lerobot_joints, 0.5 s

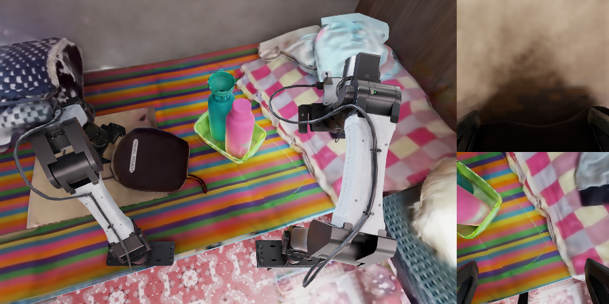R joints -12 78 99 -84 -6 -11, 278 -271 320, 47 1 -88, 1 -100 0, 98. L joints 28 117 84 -55 13 -38, 359 377 44, 13 -18 -97, 90 -40 19, 98. Camera -118 -21 847, 50 -2 -86, 0 -100 2
{"right_j1.pos": -11.8, "right_j2.pos": 77.7, "right_j3.pos": 99.4, "right_j4.pos": -84.2, "right_j5.pos": -5.9, "right_j6.pos": -11.4, "right_grip.pos": 100, "left_j1.pos": 27.9, "left_j2.pos": 117.2, "left_j3.pos": 84.3, "left_j4.pos": -55.1, "left_j5.pos": 12.9, "left_j6.pos": -38.0, "left_grip.pos": 100}

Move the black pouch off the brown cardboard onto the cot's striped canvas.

{"right_j1.pos": -11.8, "right_j2.pos": 77.7, "right_j3.pos": 99.4, "right_j4.pos": -84.2, "right_j5.pos": -5.9, "right_j6.pos": -11.4, "right_grip.pos": 100, "left_j1.pos": 19.9, "left_j2.pos": 102.9, "left_j3.pos": 66.0, "left_j4.pos": -49.4, "left_j5.pos": 12.2, "left_j6.pos": -43.4, "left_grip.pos": 100}
